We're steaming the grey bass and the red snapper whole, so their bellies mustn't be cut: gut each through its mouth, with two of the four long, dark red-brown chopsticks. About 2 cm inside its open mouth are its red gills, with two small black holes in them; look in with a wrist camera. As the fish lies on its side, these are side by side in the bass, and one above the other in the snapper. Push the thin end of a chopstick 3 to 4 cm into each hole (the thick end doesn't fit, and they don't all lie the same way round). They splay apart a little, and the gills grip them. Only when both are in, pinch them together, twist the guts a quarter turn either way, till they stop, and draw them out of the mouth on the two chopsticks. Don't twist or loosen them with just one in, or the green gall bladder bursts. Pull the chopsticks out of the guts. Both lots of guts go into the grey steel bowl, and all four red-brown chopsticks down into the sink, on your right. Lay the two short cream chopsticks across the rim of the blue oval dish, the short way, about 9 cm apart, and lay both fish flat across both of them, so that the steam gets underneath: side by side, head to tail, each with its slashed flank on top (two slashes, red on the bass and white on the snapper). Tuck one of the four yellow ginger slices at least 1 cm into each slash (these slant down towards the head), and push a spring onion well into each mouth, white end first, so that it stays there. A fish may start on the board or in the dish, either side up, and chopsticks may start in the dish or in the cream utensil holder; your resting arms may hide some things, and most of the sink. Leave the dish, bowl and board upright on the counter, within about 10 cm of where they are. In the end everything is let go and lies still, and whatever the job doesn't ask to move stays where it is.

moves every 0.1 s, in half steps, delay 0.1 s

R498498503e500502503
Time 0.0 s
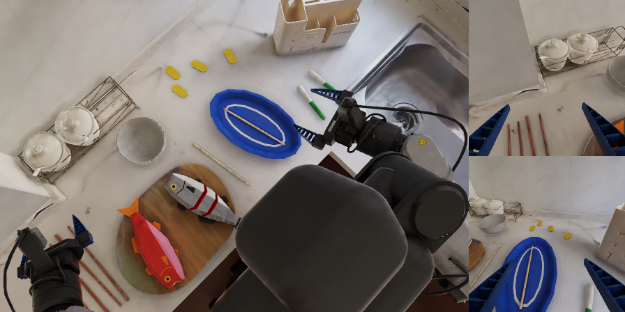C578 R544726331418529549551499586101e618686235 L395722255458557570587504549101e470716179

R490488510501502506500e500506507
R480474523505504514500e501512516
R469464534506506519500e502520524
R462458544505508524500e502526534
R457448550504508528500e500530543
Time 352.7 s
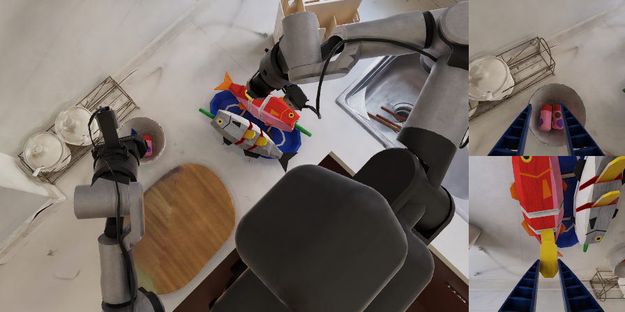C578 R514729347474595515440496420025e597647334 L431730315482571568597500525039e448702208

R524504485502486491500e508488496
R516500489501490496500e505492496
R511500496500494497500e505496496
R506502499e501498498
hold
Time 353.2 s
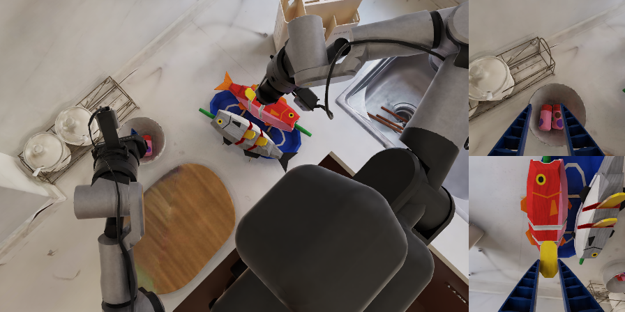C578 R518729344477597513448499414025e599645333 L431730315482571568597500525039e448702208

hold
hold
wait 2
R499514502e496508502
R500544500e494522505
R502554497e494526505
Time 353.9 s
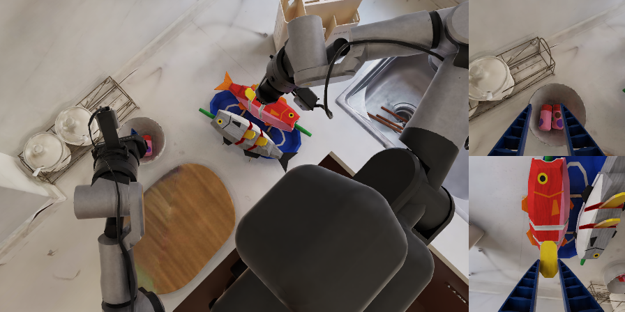C578 R518733345477596514448500414025e598646333 L431730315482571568597500525039e448702208

R505532494e496516502
R501510498
hold
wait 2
R500504500
R500506500
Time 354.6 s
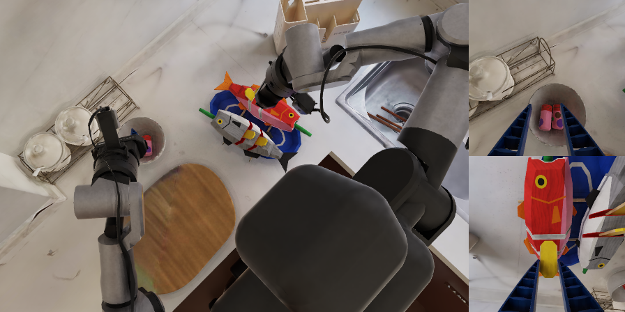C578 R518737344477597513448500414025e598649333 L431730315482571568597500525039e448702208

R498508499
R500508497
R501506498
R501506498
R500508500
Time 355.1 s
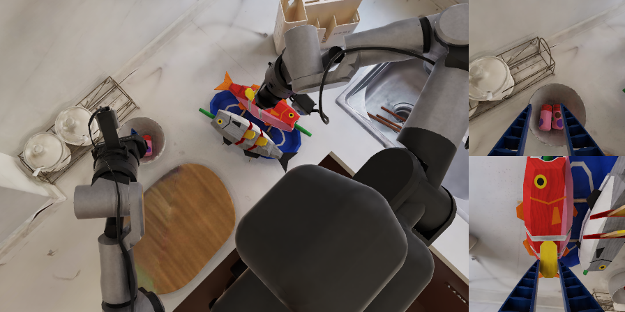C578 R518738344477597513448500414025e597650333 L431730315482571568597500525039e448702208

R500510500
R501508498
R501508498
R501508498
R501508498
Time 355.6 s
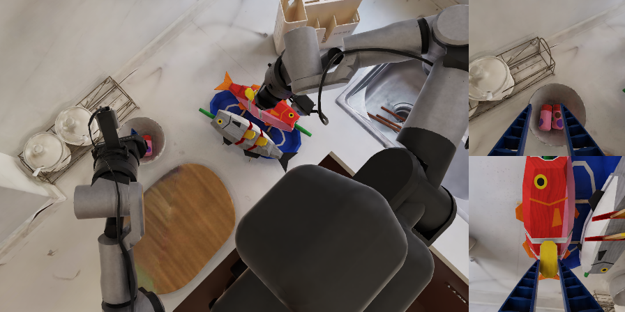C578 R518740344477597513448500414025e597651333 L431730315482571568597500525039e448702208

R501506498
R498504499
hold
R501504498
R504506498
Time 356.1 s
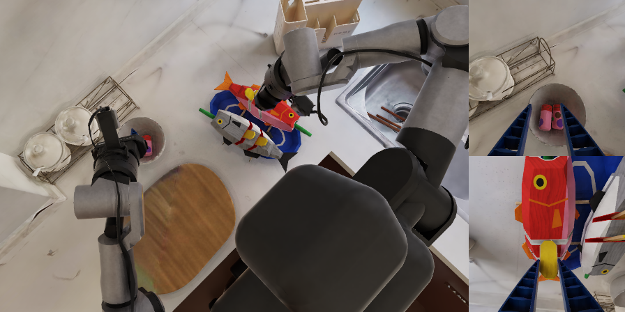C578 R518741344478597513448500414025e597651333 L431730315482571568597500525039e448702208

R505508496
R506508495
R505504496
R505504496
R505506496
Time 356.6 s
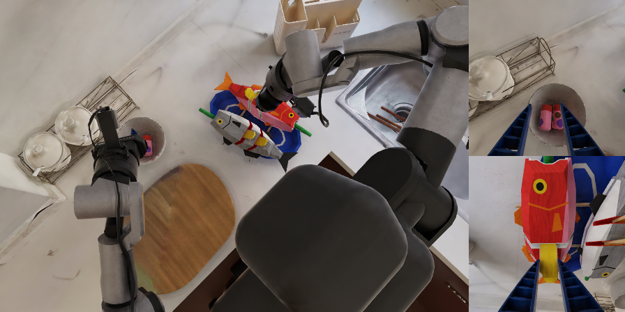C578 R519742344477597513448500414025e598651333 L431730315482571568597500525039e448702208

R505506496
R505506496
R505506496
R505506496
R505506496
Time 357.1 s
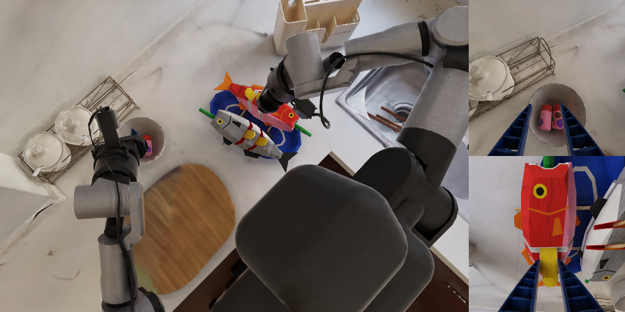C578 R520743343477597513448500414025e598651333 L431730315482571568597500525039e448702208

R505506496
R505506496
R504504498
hold
hold
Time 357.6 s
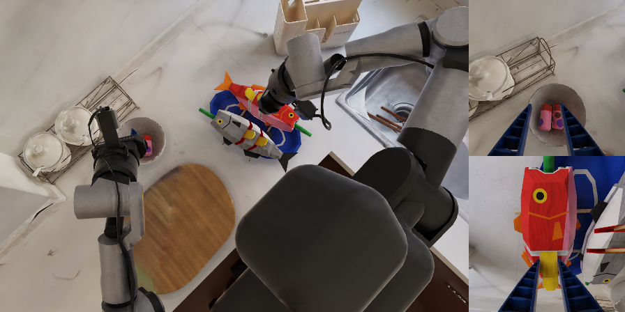C578 R520744343477597513448500414025e598651333 L431730315482571568597500525039e448702208

hold
R501500498500500500514
R501500498500500500513
R500500500500500500509
hold
hold
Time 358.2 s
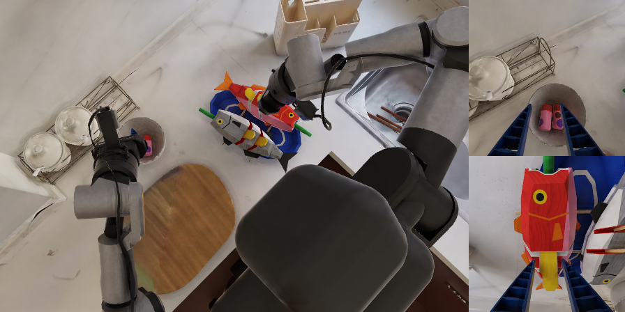C578 R521744343478597513448500414038e599650333 L431730315482571568597500525039e448702208

hold
R500470500
R500438500
R495420504502500501540
R495420504502500501540
R495450504502498501540
R495482504503498502530
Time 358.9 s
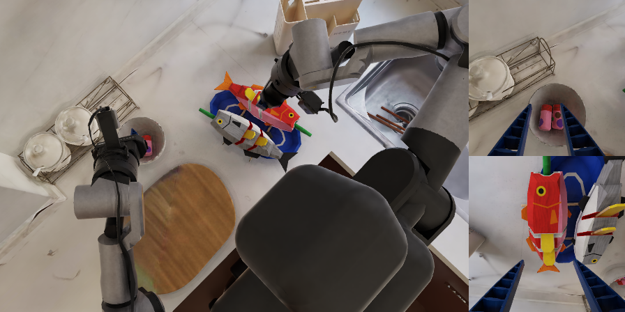C578 R521729343478597513448500414083e600643332 L431730315482571568597500525039e448702208

R500498500500500500518
R501498498500500500506
hold
hold
hold
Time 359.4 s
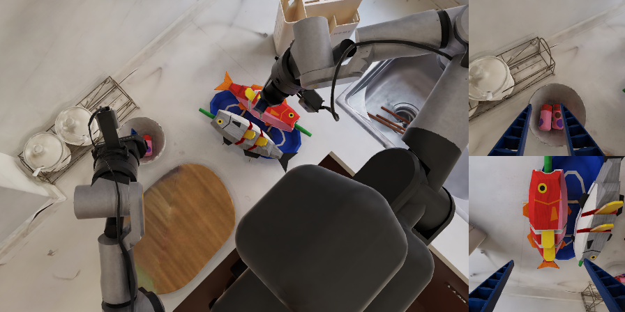C578 R521728343478597513448500414100e601643331 L431730315482571568597500525039e448702208

hold
hold
hold
hold
hold
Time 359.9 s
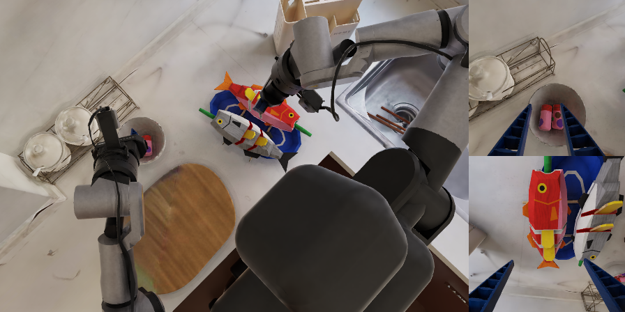C578 R521728343477597513448500414100e601642331 L431730315482571568597500525039e448702208

hold
hold
hold
hold
hold
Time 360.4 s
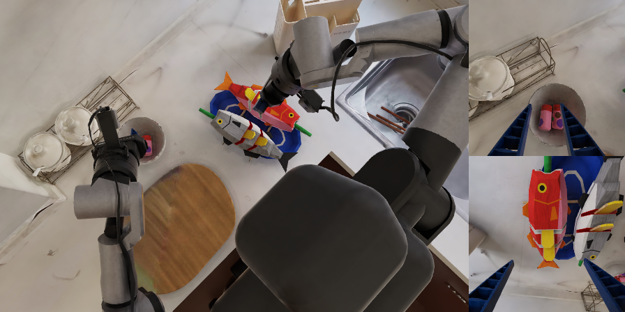C578 R521728343477597513448500414100e601642331 L431730315482571568597500525039e448702208

done
